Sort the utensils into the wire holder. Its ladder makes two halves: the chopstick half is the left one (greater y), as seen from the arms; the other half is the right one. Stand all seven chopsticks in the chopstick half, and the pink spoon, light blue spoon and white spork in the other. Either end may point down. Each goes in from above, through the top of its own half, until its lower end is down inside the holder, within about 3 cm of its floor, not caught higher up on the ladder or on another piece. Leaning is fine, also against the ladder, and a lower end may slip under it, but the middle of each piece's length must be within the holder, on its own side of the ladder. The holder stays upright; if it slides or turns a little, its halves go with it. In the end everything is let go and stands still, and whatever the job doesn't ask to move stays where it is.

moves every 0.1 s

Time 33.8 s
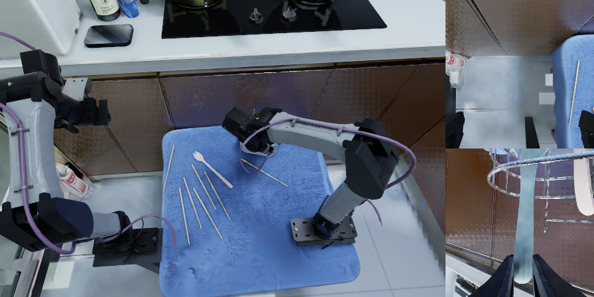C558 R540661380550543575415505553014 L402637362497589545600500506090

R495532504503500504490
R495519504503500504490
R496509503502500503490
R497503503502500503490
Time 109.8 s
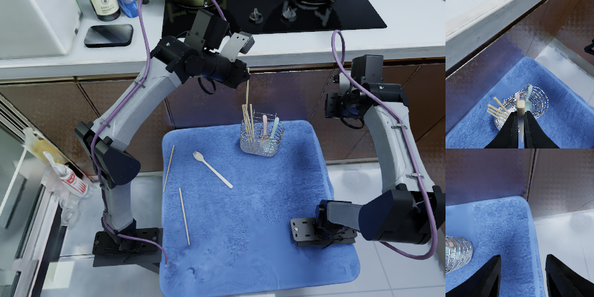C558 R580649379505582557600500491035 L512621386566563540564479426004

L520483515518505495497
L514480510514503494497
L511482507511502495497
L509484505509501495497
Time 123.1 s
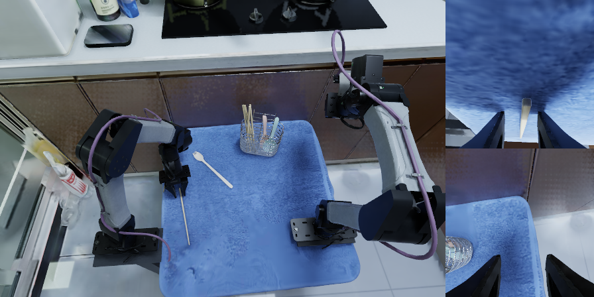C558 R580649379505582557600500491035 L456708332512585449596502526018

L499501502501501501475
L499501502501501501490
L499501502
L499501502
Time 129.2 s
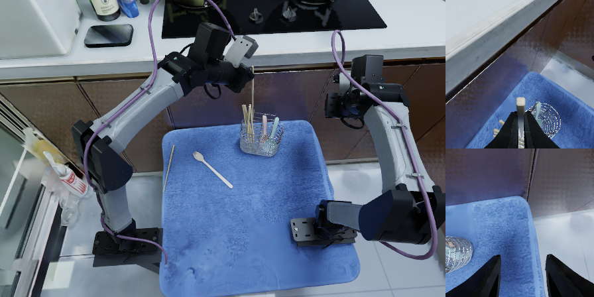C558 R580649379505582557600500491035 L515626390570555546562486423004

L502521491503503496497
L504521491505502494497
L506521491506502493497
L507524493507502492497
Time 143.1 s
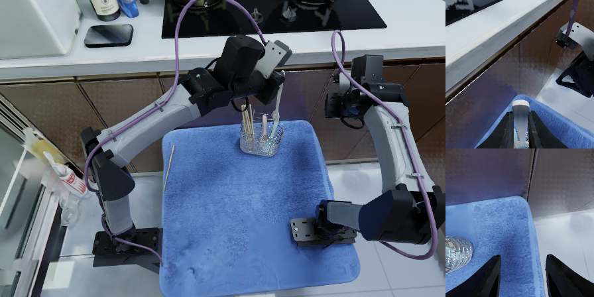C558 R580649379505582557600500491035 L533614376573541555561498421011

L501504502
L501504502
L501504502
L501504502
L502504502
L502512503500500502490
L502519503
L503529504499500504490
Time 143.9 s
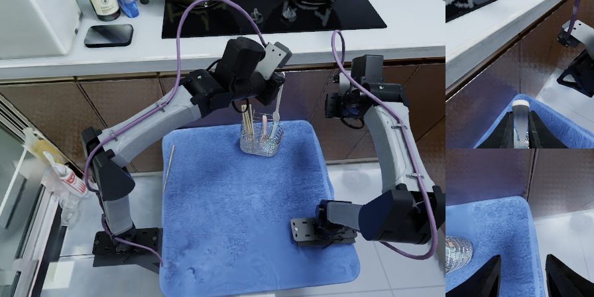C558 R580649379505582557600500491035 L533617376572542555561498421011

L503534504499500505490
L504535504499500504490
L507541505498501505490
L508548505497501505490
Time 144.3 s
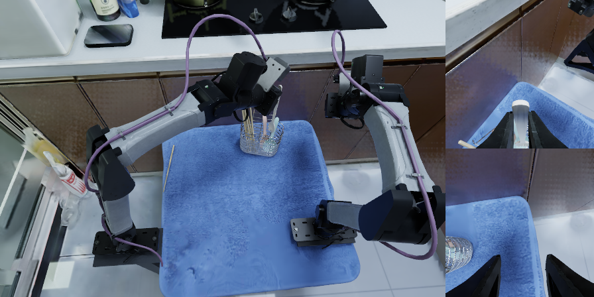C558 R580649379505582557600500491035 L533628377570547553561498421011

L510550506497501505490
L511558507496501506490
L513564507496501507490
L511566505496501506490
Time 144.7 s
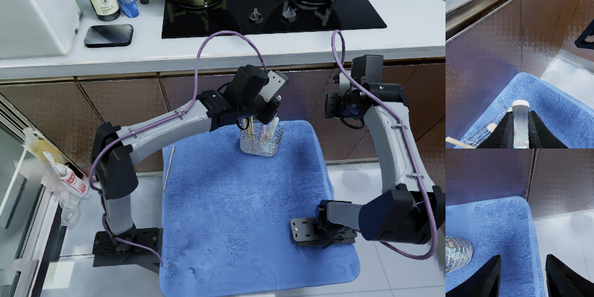C558 R580649379505582557600500491035 L535641378568552552562499421011

L508564503497501505490
L506553501498501503490
L506541501
L507527502
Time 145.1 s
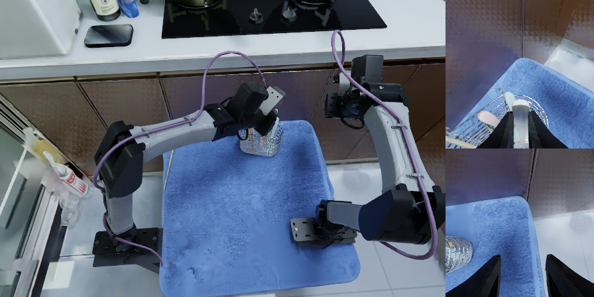C558 R580649379505582557600500491035 L535654378566555551562499421011

L506519501
L506516501
L504518500499501503490
L503520499498501503490
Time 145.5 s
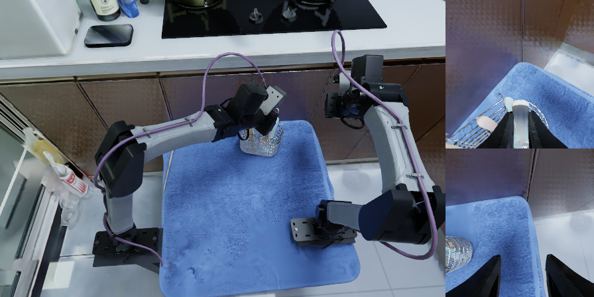C558 R580649379505582557600500491035 L536653379568552552562499421011

L503521499498501504490
L503521499498501504490
L503521499498501504490
L503521499498501504490
L503521499498501504490
L502519499498501503490
L501513499
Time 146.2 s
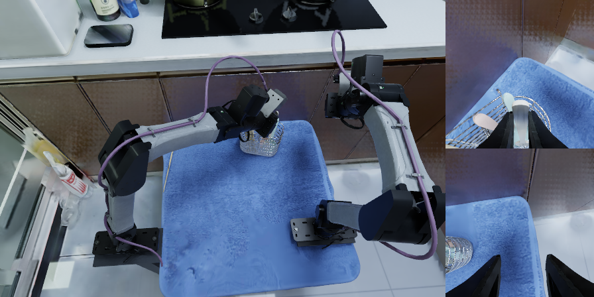C558 R580649379505582557600500491035 L536657379566555551562499421011

L500506499
L501501498
L501501498
L501501498
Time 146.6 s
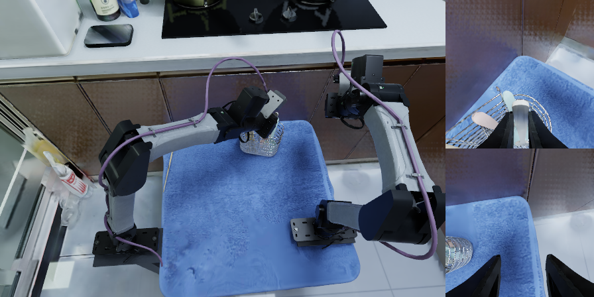C558 R580649379505582557600500491035 L536658379566555551562499421011

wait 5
L500501499500501500516
L500501499500501500516
L500501499500500501514
hold
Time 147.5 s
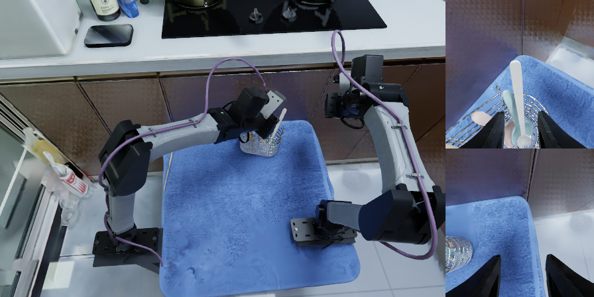C558 R580649379505582557600500491035 L536658379566555551562499421026

hold
hold
L496490498
L491481496
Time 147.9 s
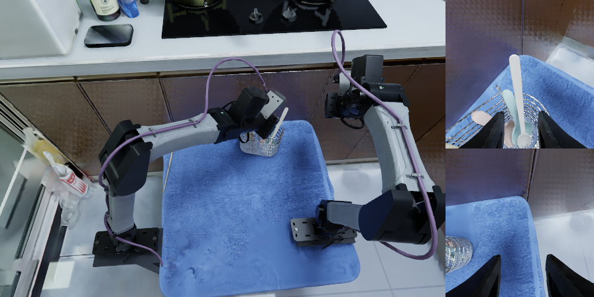C558 R580649379505582557600500491035 L536659379566556551562499421026

L473474492496497502500
L457465488493493503500
L435465485489489504500
L418475485485484506500
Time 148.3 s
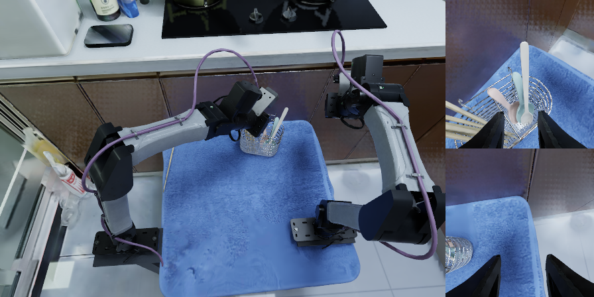C558 R580649379505582557600500491035 L525652375561561550565496425026

L409504486480481509500
L409528486477480513500
L414549488475480514500
L419555489475481514500
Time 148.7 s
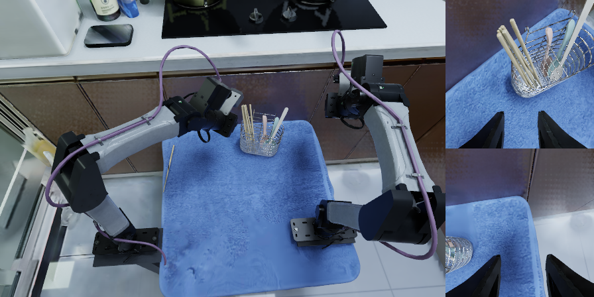C558 R580649379505582557600500491035 L499659374544577547580491441026

L423555490476481512500
L427552490478481510500
L430549489479482509500
L431548489480482509500
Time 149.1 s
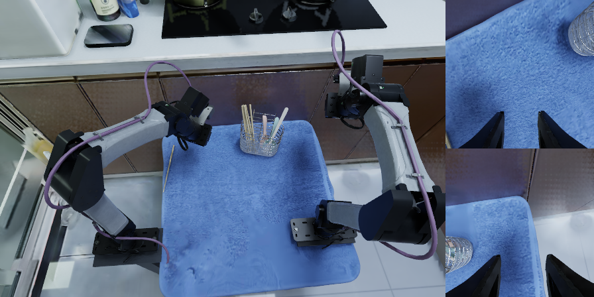C558 R580649379505582557600500491035 L475678373524591535592491461026

L433547490480482508500
L434550490480483509500
L440550489480484509500
L446548487481486509500
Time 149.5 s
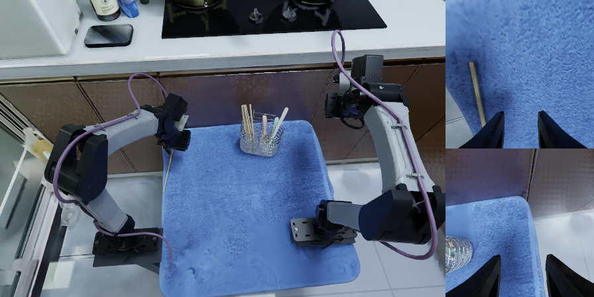C558 R580649379505582557600500491035 L454693373511597522598493481026

L459536486484490507500
L467527487487492505500
L480515489491496503500
L488508489493499502500
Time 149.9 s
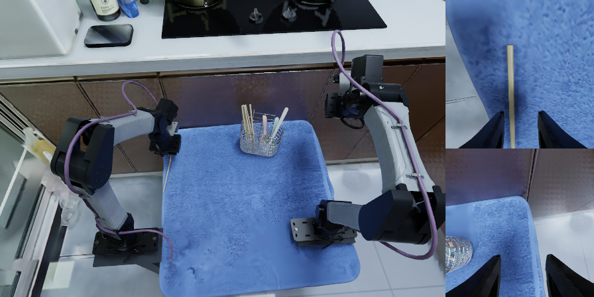C558 R580649379505582557600500491035 L445701372505599513599496491026

L495504489495500502500
L497502489495501501500
L497502489496500501500
L497502490496500501500
L497502490496500501500
L496502490496500501500
L497502489495500501500
L496502489495500501500
L496502489495500501500
L497502490496500501500
L497502490496500501500
L497502490496500501500
L497502490496500501500
L496502490496500502500
L497502491496500501500
L497501491496500501500
L497501491496500501500
L497501491496500501500
L497501491496500501500
L497501491496500501500
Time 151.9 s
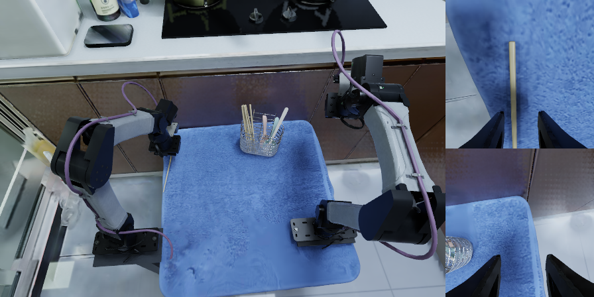C558 R580649379505582557600500491035 L445702371505599512599496491026

L498501492497500501500
L498501495
L499500497
L499500498
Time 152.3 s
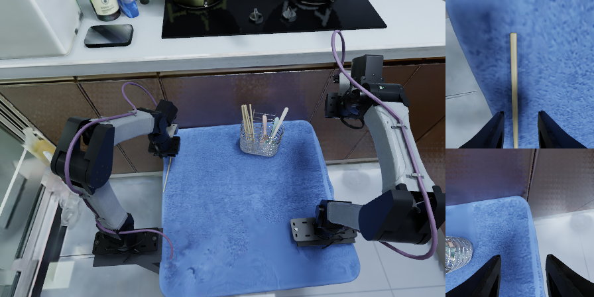C558 R580649379505582557600500491035 L444702370504599510600496491026

hold
L498502497498500501500
L497504495497500502500
L496506493496500502500
L497507494496500502500
L496507493496500503500
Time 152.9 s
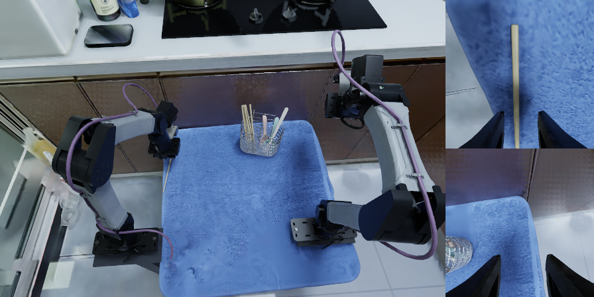C558 R580649379505582557600500491035 L444703369503600507600497491026

L496508493495500503500
L495508492495500503500
L496507493496500503500
L496507494496500502500
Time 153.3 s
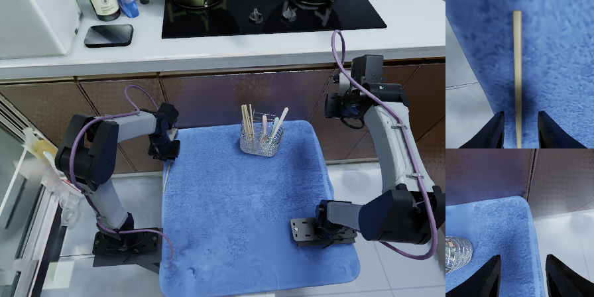C558 R580649379505582557600500491035 L443705367502600503600498491026

L496508494496500502500
L496509494496500503500
L496509494496500503500
L496509494496500503500
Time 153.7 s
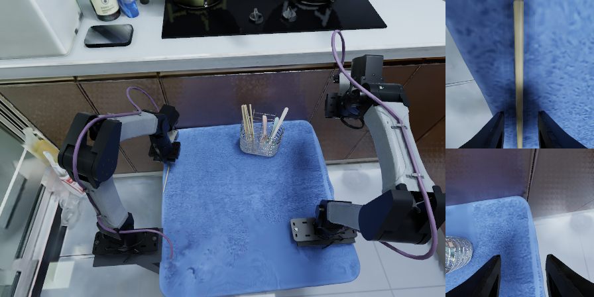C558 R580649379505582557600500491035 L443707366501600500600499491026

L496508494496500503500
L496508493496500503500
L496509493495500503500
L500500500500500500500
hold
L500499500
L500498500
L500497499
L500498499
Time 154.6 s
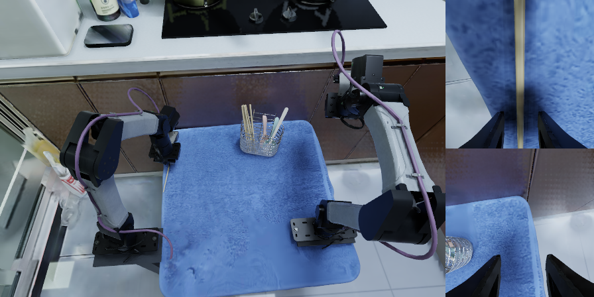C558 R580649379505582557600500491035 L443708365501600499600499491026

L500498500500500500474
L500498500500500500474
L500498500500500500490
L500497500
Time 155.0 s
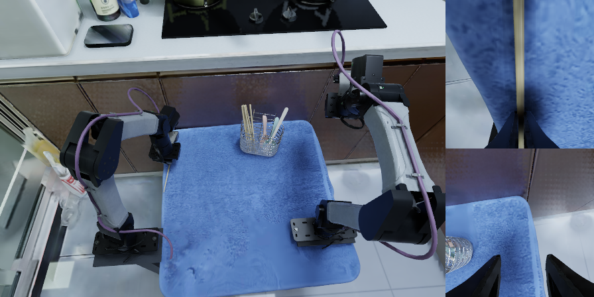C558 R580649379505582557600500491035 L443708365500600498600499491004

L500498500
L500498500
L500487500
L499477499
L506463490
L513451484
L528457466504500499497
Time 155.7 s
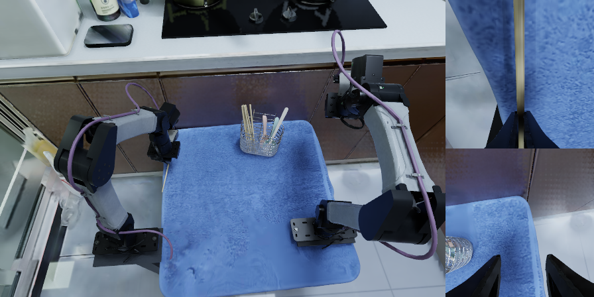C558 R580649379505582557600500491035 L445700362500600498599499489004

L539469450503499499497
L543487437
L541500433498495501497
L531516450498493501497
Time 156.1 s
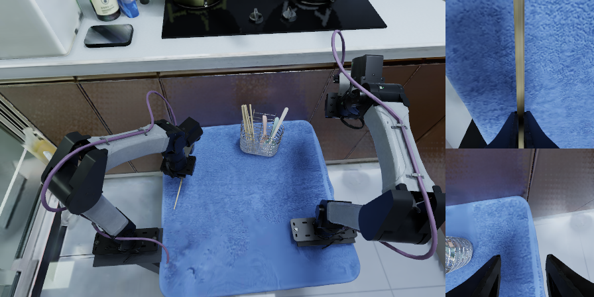C558 R580649379505582557600500491035 L460696343500600498598499482004

L522528467500492500497
L512532488501491499497
L508532500502493498497
L508520506503495497497
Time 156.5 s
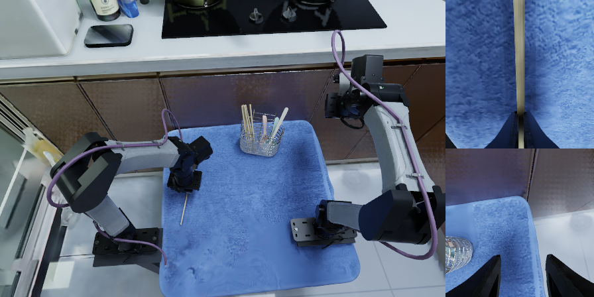C558 R580649379505582557600500491035 L463706336498600496599501487004

L508510506504497497497
L507502506503497497497
L505501504502498498497
L503501502
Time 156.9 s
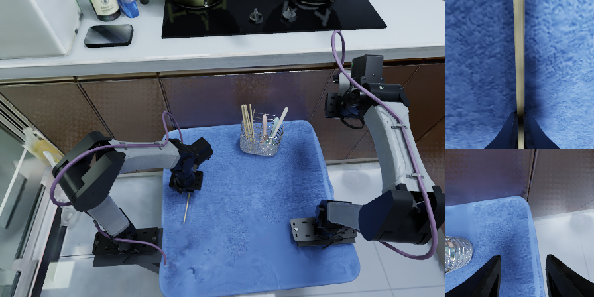C558 R580649379505582557600500491035 L464707337500600498599499489004

L502501502
L502501501
L501501501
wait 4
L501501501501499500516
L501501500501499500516
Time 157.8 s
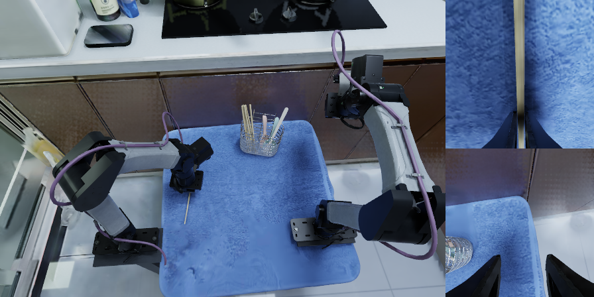C558 R580649379505582557600500491035 L464707337501600499599499490012

L500500500501499500513
hold
hold
hold
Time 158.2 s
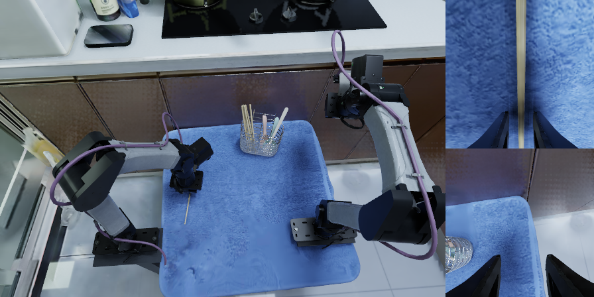C558 R580649379505582557600500491035 L464707337501600499600499490019

L500489501
L500478501
L502469511492501501505
L506462523484501500505
L507475535475502499505
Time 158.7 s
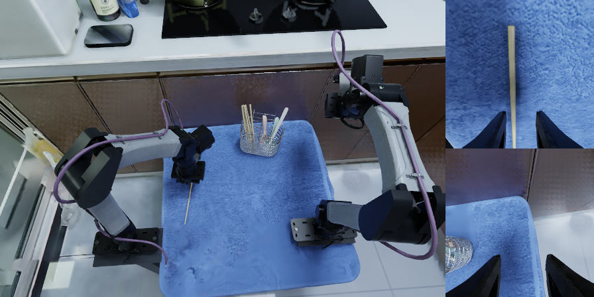C558 R580649379505582557600500491035 L467700341502600495600497492023

L501496532467504501500
L496507517467506502500
L497505507470506501500
L497496496480505499500
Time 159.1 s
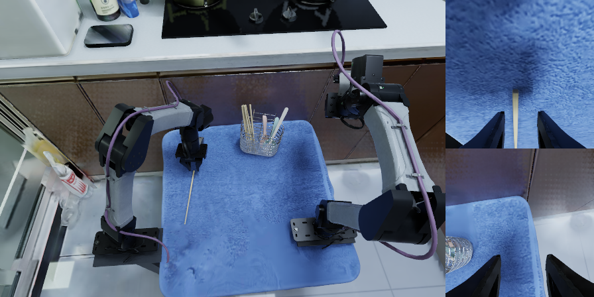C558 R580649379505582557600500491035 L468703356501595468600496493025

L498491492487504499500
L497491488491503499500
L497492491494502500500
L498494495495502500500
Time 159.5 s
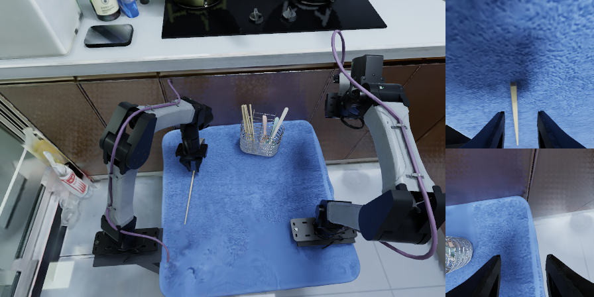C558 R580649379505582557600500491035 L467702354501593462599495491025

L499494496496501500500
L499495497496501500500
L499496497497501500500
L499496497497501499500
L499496497497501499500
L499496497497501500500
L499496497497501500500
L499496497497501500500
L499496497497501500500
L499496497497501500500
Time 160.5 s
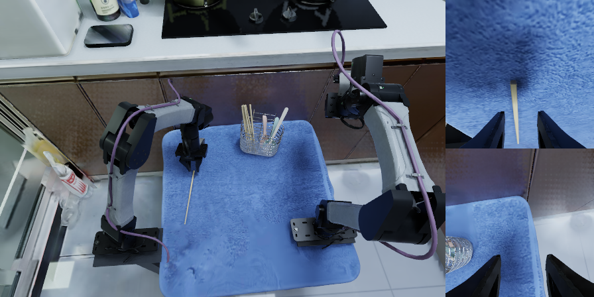C558 R580649379505582557600500491035 L467702354501592462599495490025

L499496497497501500500
L499496498497500500500
L499498498
L499499498
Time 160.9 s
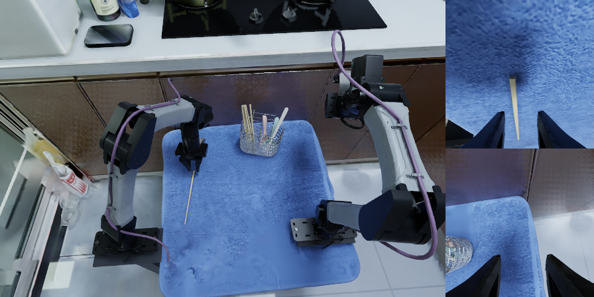C558 R580649379505582557600500491035 L467701354501592460599495490025

L499500498
hold
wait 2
L498504499498500501500
L497506499497500502500
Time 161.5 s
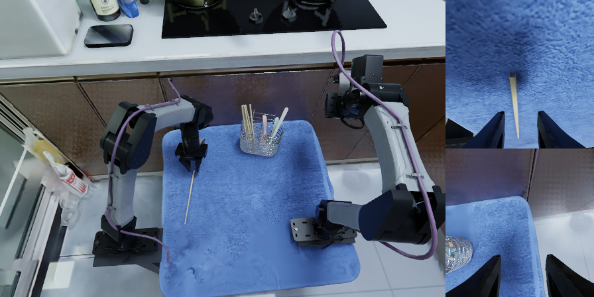C558 R580649379505582557600500491035 L467701353500591459599495490025

L497507499498499502500
L497507499498499502500
L496507498498499503500
L496507498498499503500
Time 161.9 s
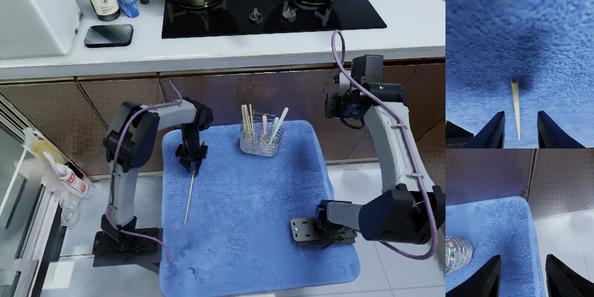C558 R580649379505582557600500491035 L467703353499590457599496490025

L496508498498499503500
L495508498498499503500
L496507498498499503500
L495508497498499503500
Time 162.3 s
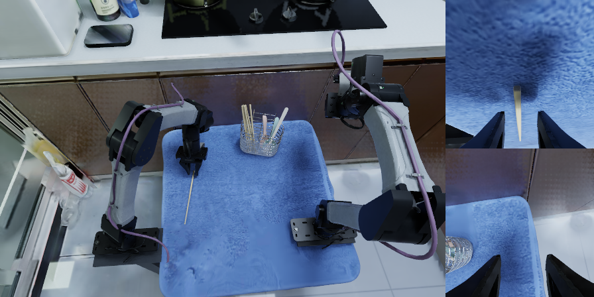C558 R580649379505582557600500491035 L466705352498589455599498490025

L495509497497499503500
L496507498498499503500
L495509497497499503500
L495508497497499503500
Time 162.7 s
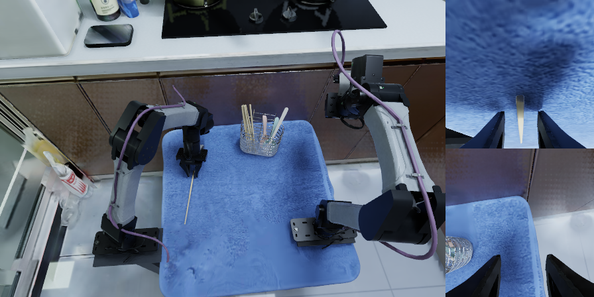C558 R580649379505582557600500491035 L466707351496588452600499490025

L496507497498499503500
L496507497498500503500
L496509497498500503500
L495509496497500503500
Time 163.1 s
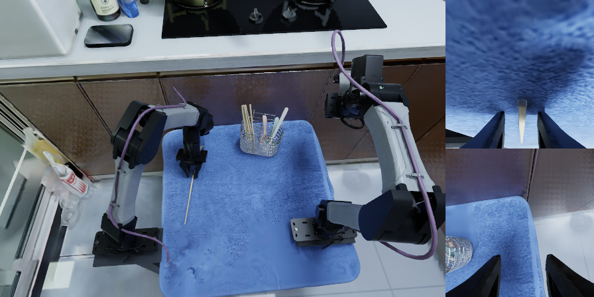C558 R580649379505582557600500491035 L465708351496587451600500491025

L500500500500500500500
L500500500
hold
hold
L500500500500500500475
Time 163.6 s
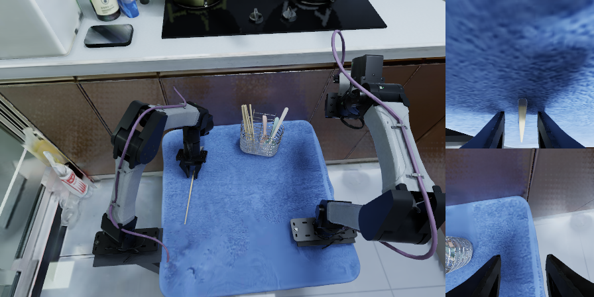C558 R580649379505582557600500491035 L465708350496587450600500491018

L500500501500500500475
L500500501500500500490
hold
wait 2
L500490500
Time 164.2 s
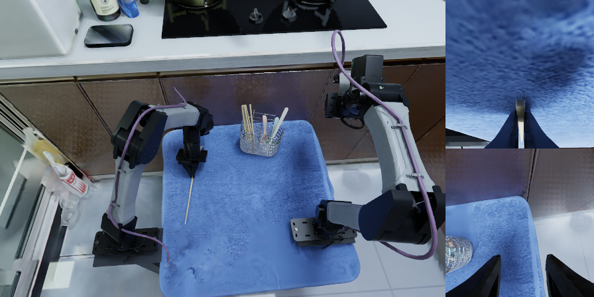C558 R580649379505582557600500491035 L466708351496587450600500491004

L499481499
L504464502504502497497
L510450505509503494497
L519431511516506488497
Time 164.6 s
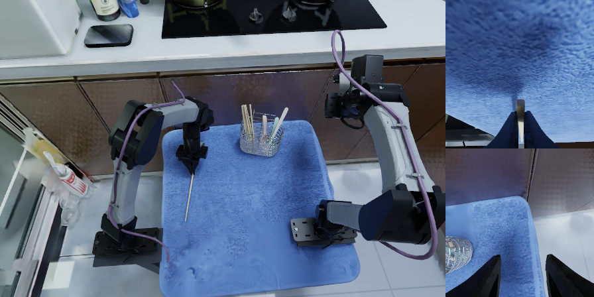C558 R580649379505582557600500491035 L467701353498588453599497490004

L525419516522507484497
L530416516525510481497
L530418515525510481497
L532421516526511481497
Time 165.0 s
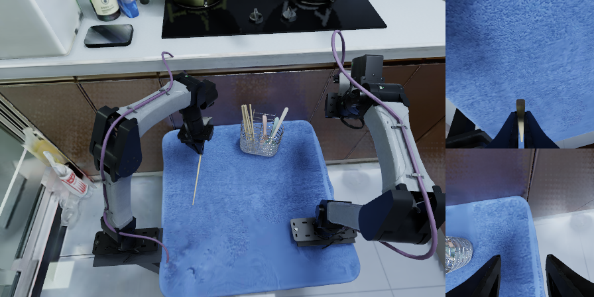C558 R580649379505582557600500491035 L477676360512597477596483479004

L534422519527510480497
L535421520528511479497
L534419520530511478497
L534417520531511478497
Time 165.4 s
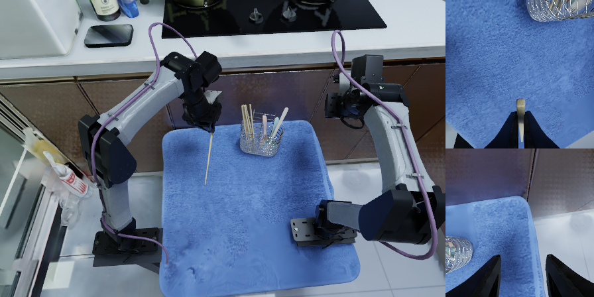C558 R580649379505582557600500491035 L487655366529596500589473464004

L536415521532511477497
L539412523533511476497
L540411525534511475497
L544417530536512475497
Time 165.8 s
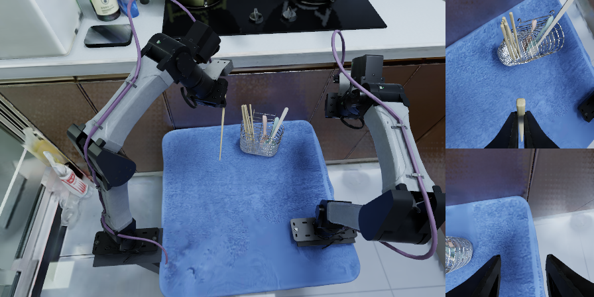C558 R580649379505582557600500491035 L496631372549584523579469447004

L549425534538514476497
L553450540537514480497
L555468544537513482497
L548483540533510485497
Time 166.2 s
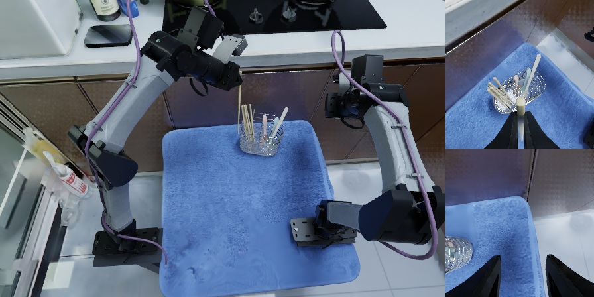C558 R580649379505582557600500491035 L508622382563569537568476430004

L540487534529508487497
L528474523525506487497
L519463516521503488497
L513462510517502489497
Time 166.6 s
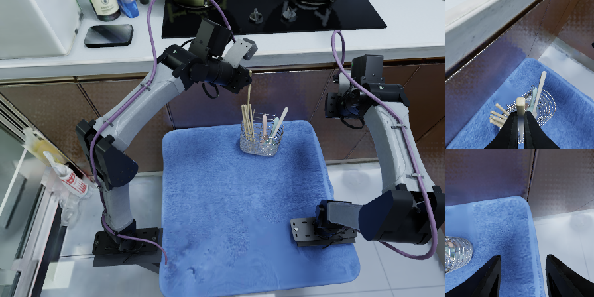C558 R580649379505582557600500491035 L514626388567562541563483424004

L509466506513501491497
L508469504511501492497
L507471503510501492497
L507471503510501492497
L507471503510500492497
L507471503510500492497
L507472503510500492497
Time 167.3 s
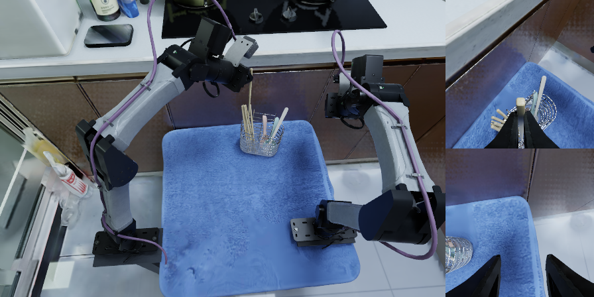C558 R580649379505582557600500491035 L514625388568560542562484423004

L506472502510500492497
L506472502510500493497
L506473502509500493497
L505473502509500493497
L505473502509500493497
L505473502509500493497
L505473502509500493497
L505473502509500493497
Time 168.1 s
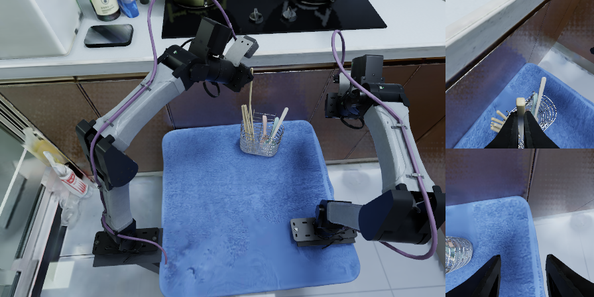C558 R580649379505582557600500491035 L515624388568560543562484423004

L505473502509500493497
L505474502509501493497
L503476501508500494497
L501480501506500495497
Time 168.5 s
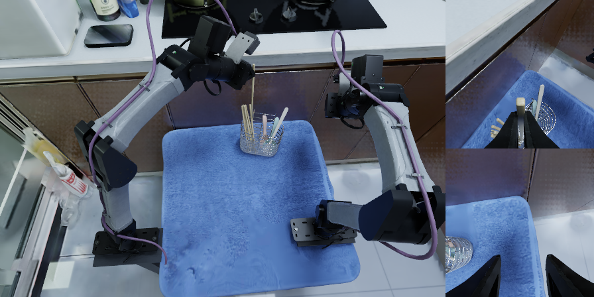C558 R580649379505582557600500491035 L516621389570555545561485422004

L501486501504500496497
L501491501503500497497
L501492501503500497497
L501492501503500498497
